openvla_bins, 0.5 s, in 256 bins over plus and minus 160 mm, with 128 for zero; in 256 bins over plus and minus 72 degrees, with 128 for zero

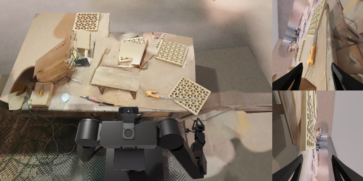R 492 242 1343, 1 -89 46, 5 -46 -89, 54. L 47 203 1316, 81 -35 48, 2 82 57, 54. Camera 1359, -1 -46 -89

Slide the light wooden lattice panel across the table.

130 90 161 132 130 121 141 131 130 129 129 127 131 140
